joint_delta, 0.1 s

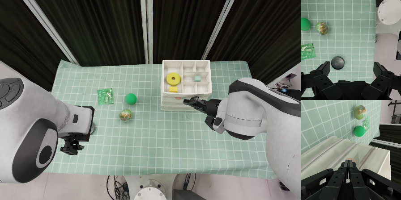R joints 10 3 -12 -144 91 133 77, 514 -142 178, 41 72 -57, 14 56 81, 2. L joints 0 -40 0 -153 -1 113 46, 333 248 304, -1 -2 -100, -100 0 1, 85. Camera 233 5 869, 38 3 -92, 4 -100 -1

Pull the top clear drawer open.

R498515500505509486483498
